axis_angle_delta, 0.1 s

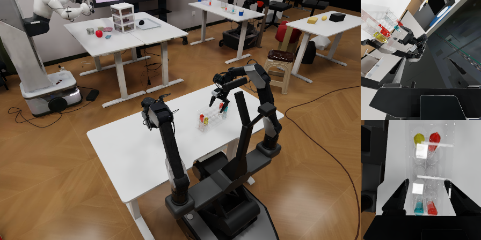R 310 -149 126, -8 56 -82, 99 13 -1, 81. L 397 114 221, 8 -100 2, 72 7 69, 94. Camera -539 693 995, 64 -43 -64, -56 -83 0

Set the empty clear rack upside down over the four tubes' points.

right position: 0.1 -0.3 -0.9; rotation: -0.15 0.97 -0.20 0.4; gripper: 4.1
left position: 0.0 0.0 0.0; gripper: 9.5
